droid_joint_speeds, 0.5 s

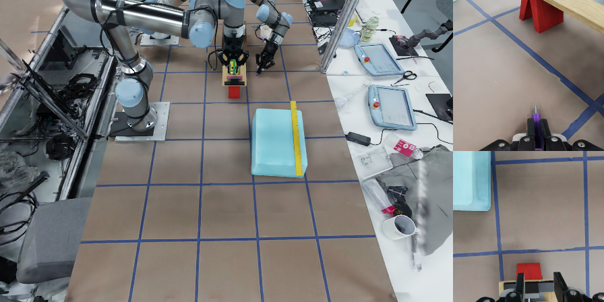R joints 87 -94 105 -102 -93 -273, 463 -277 258, -1 -4 -100, -100 2 0, 33. L joints -99 -143 -63 -90 53 131, 630 -19 16, -45 -54 -71, -77 64 0, 9. Camera 434 -1117 997, 0 49 -87, 100 -1 -1

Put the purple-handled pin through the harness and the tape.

[0.00, 0.00, 0.00, 0.00, 0.00, 0.00, 0.63, 0.02, 0.13, 0.12, -0.29, 0.03, -0.31, 1.00]
